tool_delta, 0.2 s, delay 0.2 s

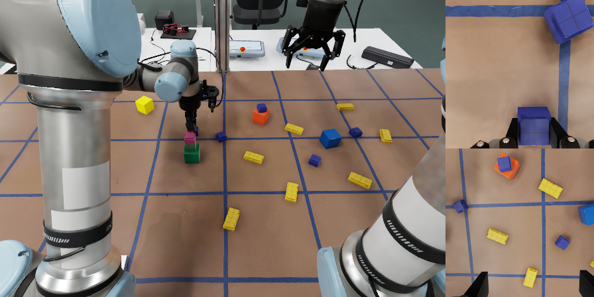R 216 357 637, -9 100 -4, 100 9 -1, 88. L -115 651 723, 0 100 1, 2 1 -100, 31. Camera 668, 0 72 69, 100 1 0

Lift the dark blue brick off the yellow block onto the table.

L500500500500500500530
